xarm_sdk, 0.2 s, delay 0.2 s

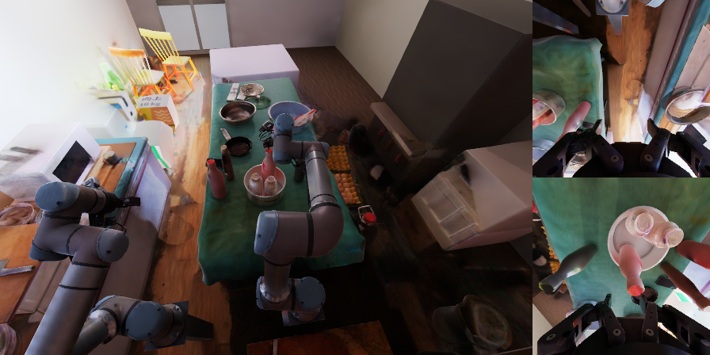R 695 -273 328, 50 4 -87, -6 100 1, 59. L 371 368 399, 46 0 -89, -3 100 -1, 88. Camera -129 -112 1110, 62 -9 -78, -14 -99 0
right.set_servo_cartesian([695.1, -273.1, 328.1, 179.4, 29.9, -176.8])
right.set_gripper_position(575)
left.set_servo_cartesian([371.3, 368.4, 399.0, -179.2, 27.3, -178.2])
left.set_gripper_position(849)

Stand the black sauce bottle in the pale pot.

right.set_servo_cartesian([688.5, -442.8, 327.1, 179.7, 29.8, -191.5])
right.set_gripper_position(574)
left.set_gripper_position(850)
